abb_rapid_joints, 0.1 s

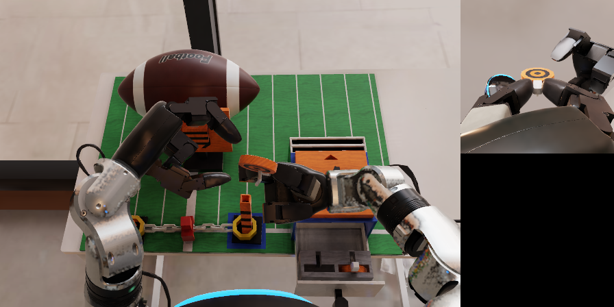R joints -51 -37 56 37 95 46 60, 279 -32 252, -22 35 91, 37 89 -25, 9, tips -11 78 125, -11 95 123, -48 44 59. L joints -36 8 -3 -40 34 56 -56, 279 16 296, -15 -90 -40, 90 -29 32, 36, tips 10 64 125, 11 108 131, 47 44 55. Camera 3 -6 757, 52 3 -85, -3 -100 -5
T_ROB_R: MoveAbsJ [-51.2,-36.8,55.6,36.7,95.5,45.8,59.8], vmax, fine, tool0;
T_ROB_R: g_MoveTo 8.5;
T_ROB_R: Set_thumb [-11.3,77.8,125.3];
T_ROB_R: Set_index [-11.0,94.9,123.3];
T_ROB_R: Set_middle [-48.2,43.9,59.0];
T_ROB_L: MoveAbsJ [-35.7,8.4,-2.7,-39.8,34.4,56.2,-56.3], vmax, fine, tool0;
T_ROB_L: g_MoveTo 36.0;
T_ROB_L: Set_thumb [10.3,64.0,124.5];
T_ROB_L: Set_index [11.1,108.4,131.5];
T_ROB_L: Set_middle [47.4,44.3,54.9];

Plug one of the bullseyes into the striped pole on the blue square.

T_ROB_R: MoveAbsJ [-51.3,-36.8,55.6,36.7,95.5,45.8,59.8], vmax, fine, tool0;
T_ROB_R: g_MoveTo 0.0;
T_ROB_R: Set_thumb [-11.4,77.3,125.5];
T_ROB_R: Set_index [-11.2,95.4,123.5];
T_ROB_R: Set_middle [-48.2,43.9,58.9];
T_ROB_L: MoveAbsJ [-34.5,6.5,-6.2,-40.7,36.4,56.9,-54.2], vmax, fine, tool0;
T_ROB_L: g_MoveTo 42.9;
T_ROB_L: Set_thumb [10.2,64.4,124.5];
T_ROB_L: Set_index [11.0,108.1,131.4];
